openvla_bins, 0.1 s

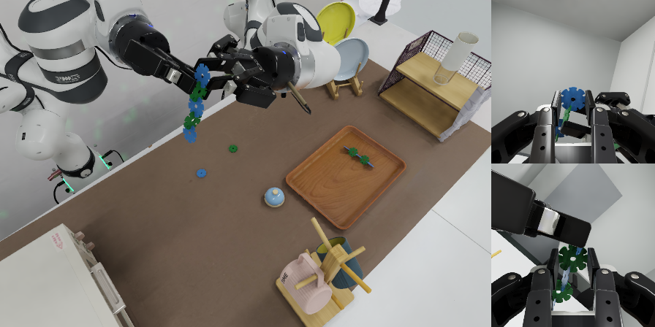R -73 -110 464, 69 57 -45, -52 -3 -85, 32. L -52 -127 453, -67 26 -70, -55 -81 22, 32. Camera 957, -1 -55 -83

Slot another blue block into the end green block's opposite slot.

128 128 128 128 128 128 0 127 126 128 130 130 128 0
